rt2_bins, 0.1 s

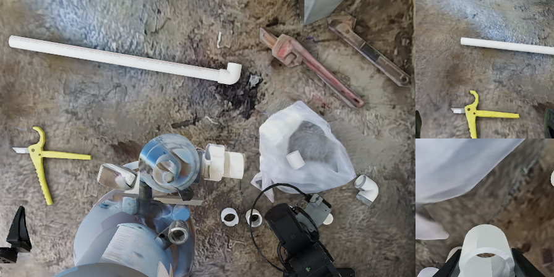R 211 -116 106, 12 -10 -99, -62 -79 1, 37. L 273 511 306, 84 0 -55, 1 -100 2, 98. Camera 497 129 1060, -10 -4 -99, 2 -100 4

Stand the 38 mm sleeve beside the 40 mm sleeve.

0 124 129 121 128 129 128 173 128 128 128 128 128 128 0
